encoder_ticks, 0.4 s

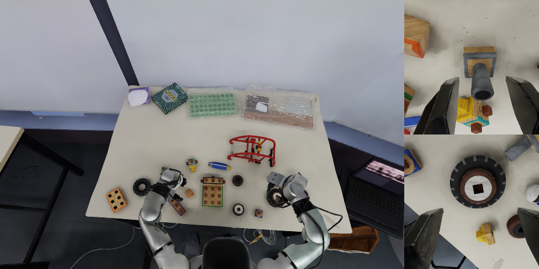R joints -85 -73 78 13 22 54 75, 293 -271 102, 1 1 -100, 83 -56 0, 71. L joints -85 53 -78 32 93 -67 3, 352 179 38, 25 -9 -96, 39 92 2, 43. Camera 71 60 1021, 48 2 -88, 4 -100 0
1085,1221,2937,2201,2294,2658,2898,71,1076,2648,1162,2410,3104,1285,2084,43

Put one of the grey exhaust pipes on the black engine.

1085,1221,2937,2201,2294,2658,2898,71,1086,2644,1158,2416,3109,1296,2097,42
